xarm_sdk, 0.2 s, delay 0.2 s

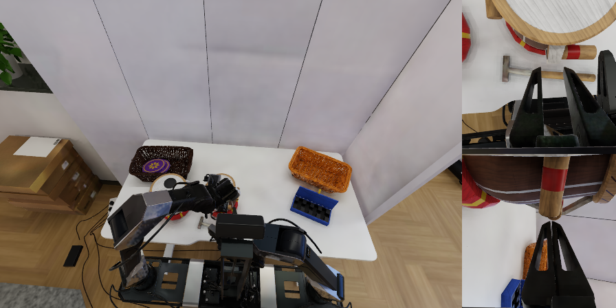R 248 2 127, 98 9 -18, 18 2 98, 4. L 243 77 184, 46 -6 -88, -6 -100 4, 23. Camera -130 13 928, 65 2 -76, 6 -100 2
right.set_servo_cartesian([247.9, 1.9, 127.3, 100.4, 0.4, 95.5])
right.set_gripper_position(31)
left.set_servo_cartesian([243.3, 77.1, 184.4, 177.4, -27.7, -2.2])
left.set_gripper_position(197)

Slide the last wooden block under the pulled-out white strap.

right.set_servo_cartesian([248.7, 14.8, 129.2, 100.3, -0.1, 95.6])
right.set_gripper_position(30)
left.set_servo_cartesian([243.4, 77.0, 184.5, 177.4, -27.7, -2.2])
left.set_gripper_position(193)
